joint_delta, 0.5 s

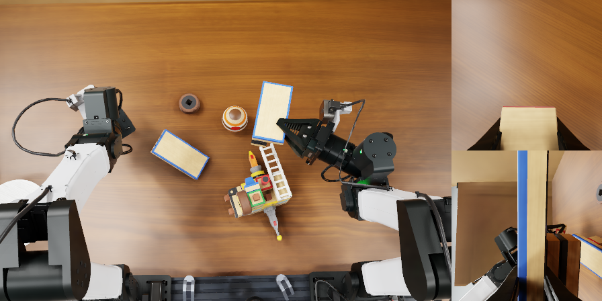R joints 3 93 20 72 -57 88, 318 -89 181, 50 87 -1, -1 -1 -100, 16. L joints 3 93 46 -9 -15 -27, 377 302 64, 53 26 -81, 52 -85 8, 31. Camera 33 30 903, 31 0 -95, -2 -100 0

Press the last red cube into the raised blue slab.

R500500500500500500489 L441480223931350570490
